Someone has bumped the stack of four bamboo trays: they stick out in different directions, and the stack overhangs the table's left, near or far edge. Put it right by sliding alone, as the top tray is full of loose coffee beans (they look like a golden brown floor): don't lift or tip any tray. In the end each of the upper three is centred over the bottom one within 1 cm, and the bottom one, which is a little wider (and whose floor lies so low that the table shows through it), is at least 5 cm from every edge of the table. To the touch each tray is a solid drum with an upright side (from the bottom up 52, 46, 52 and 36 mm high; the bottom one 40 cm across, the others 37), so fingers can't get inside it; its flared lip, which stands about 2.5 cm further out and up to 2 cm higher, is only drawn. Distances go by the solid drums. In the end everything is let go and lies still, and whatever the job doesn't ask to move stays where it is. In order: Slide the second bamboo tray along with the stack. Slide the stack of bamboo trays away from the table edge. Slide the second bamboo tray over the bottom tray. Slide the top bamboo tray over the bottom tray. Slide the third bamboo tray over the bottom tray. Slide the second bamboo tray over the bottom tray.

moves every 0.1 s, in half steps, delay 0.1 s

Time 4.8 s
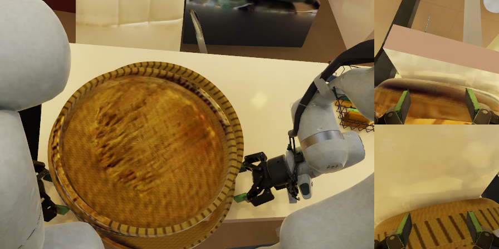C554 R590731356431572491496483402088e616572329 L483731338570570514464517592088e463572304

hold
hold
hold
hold
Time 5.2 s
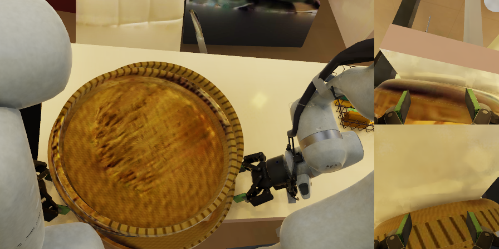C554 R590731356431571491496483402088e616572331 L483731339570570514465517592088e463572305

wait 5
R494496500 L506498502
R488496501 L510498505
R474496502 L525498508
R462496501 L537498511
R460496499 L539500511
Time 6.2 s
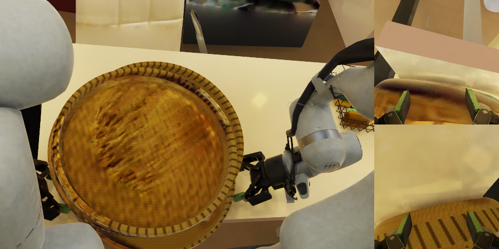C554 R588731357430571491495483402088e615572331 L485731340570570515463517592088e464572305

R464498497 L539500509
R470498496 L533500508
R474500496 L528498506
R484500501498502498500 L533496514
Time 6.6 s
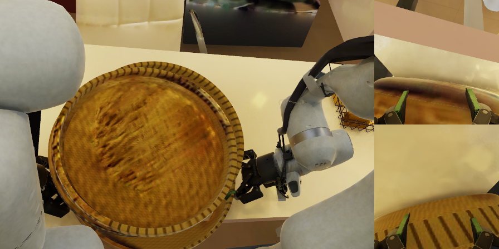C554 R583731357429570491496483401088e613572331 L489732342569571515463516592088e466572306

R488498507 L538494521498504498500
R495498516498504498500 L539494535498506496500
R502498526498506498500 L540492549498508496500
R509498537498510498500 L547490569498510494500
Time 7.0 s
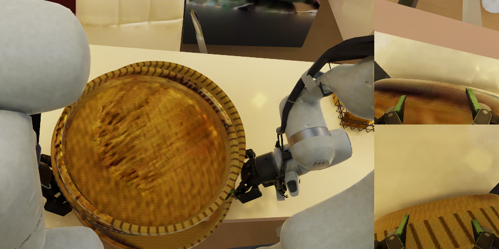C554 R582731358430571492495484401088e613572331 L490732343567573514464515592088e467572307

R515498545496512500500 L552492585497510492500
R520498553496514500500 L557492596495512492500
R522500557494514502500 L559494604495514490500
R515500543494510502500 L554494580493512490500
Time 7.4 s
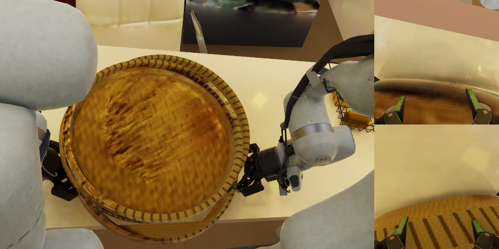C554 R586730365430572497490486402088e613572331 L493732355567573512468513594088e468574310

R500500500500500500500 L500500500500500500500
R500500500500500500500 L500500500
R498498496 L497500488
R498498496 L497498488
